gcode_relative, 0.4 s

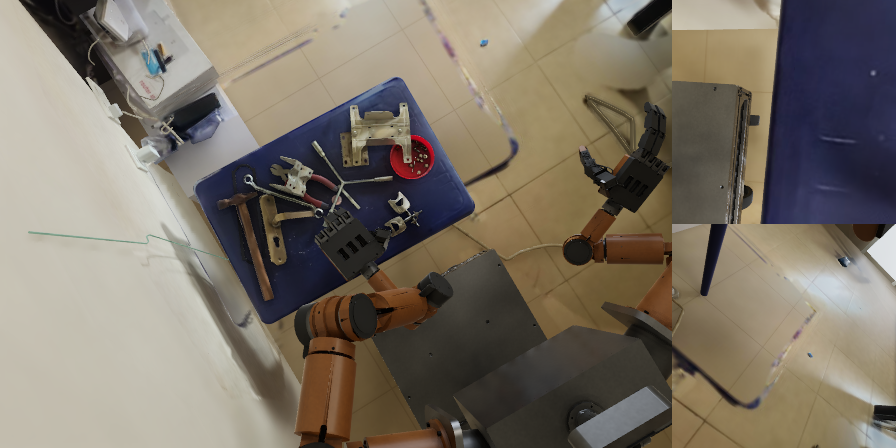R 332 -557 102, 78 -3 -63, 1 100 -4, 150, tips -94 -46 167, -184 -207 115, -160 -231 111, -37 -91 43, -19 -109 34. L 456 170 10, -5 -13 -99, 69 71 -13, 45, tips -94 75 148, -103 121 143, -79 137 134, -37 91 42, -18 109 35. Camera 376 268 1474, 9 -5 -99, -49 -87 0

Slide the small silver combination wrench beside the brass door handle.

T2 G91 G1 X-18.2 Y6.2 Z-0.3 A0.0 B0.0 C0.0 S43.8
T2 M100 (index) -0.8 0.9 0.1
T2 M100 (middle) -0.7 1.0 0.1
